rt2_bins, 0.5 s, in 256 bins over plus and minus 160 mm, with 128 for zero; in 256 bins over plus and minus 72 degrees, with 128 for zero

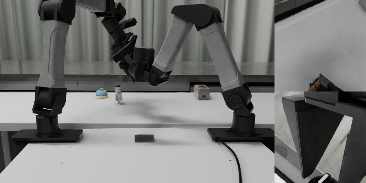R 365 33 134, 96 27 5, 18 -78 60, 26. L 355 65 179, 36 -48 -80, -55 -80 23, 41. Camera -742 17 307, 97 1 -23, 1 -100 -1

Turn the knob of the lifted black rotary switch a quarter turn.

0 126 128 127 130 129 127 255 107 153 170 128 128 127 113
